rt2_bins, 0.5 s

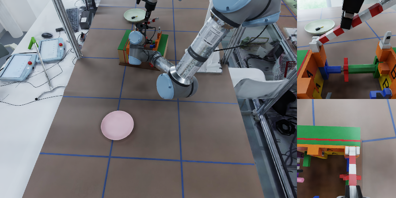R 448 -151 241, 25 -4 -97, -17 -99 0, 14. L 460 -21 165, -11 -75 -65, -99 16 -3, 76. Camera 377 1112 1026, 3 -58 -82, -100 -4 0

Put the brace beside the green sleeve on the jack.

0 124 128 122 125 109 128 255 128 128 128 128 128 128 35
